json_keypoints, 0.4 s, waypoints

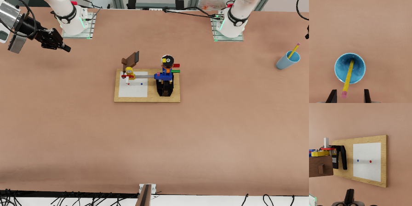R 398 -350 337, 9 67 -73, -1 -74 -68, 0. L 239 815 250, 13 -1 -99, 0 -100 1, 40. Camera 840 27 936, -32 0 -95, -1 100 0
{"right": {"points": [386.9, -430.5, 425.4, 398.0, -342.5, 344.0, 397.9, -357.2, 330.4]}, "left": {"points": [223.5, 815.7, 368.6, 239.0, 784.8, 249.9, 239.1, 844.6, 249.4]}}

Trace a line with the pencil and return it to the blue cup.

{"right": {"points": [386.8, -430.5, 425.3, 398.0, -342.5, 343.9, 397.8, -357.2, 330.4]}, "left": {"points": [221.8, 817.3, 357.7, 233.0, 786.1, 238.6, 234.4, 845.8, 238.0]}}
